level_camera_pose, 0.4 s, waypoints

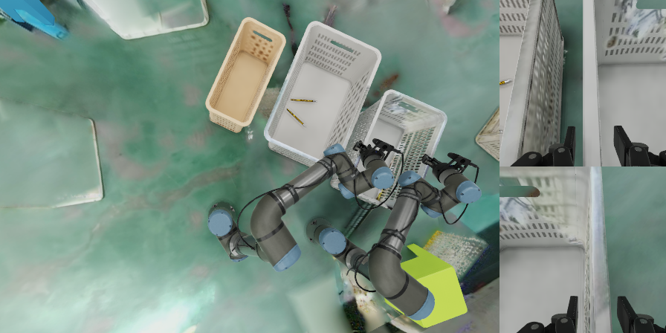R 926 1151 59, 22 85 48, 92 -1 -40, 42. L 606 1151 122, 23 83 51, 92 -1 -40, 42. Camera 1434, 6 100 2, 100 -6 0
R731788265522585548592499460042 L652788280523583551592499460042

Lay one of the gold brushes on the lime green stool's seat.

R725769267522586547592499460042 L650767281524583551591499460042
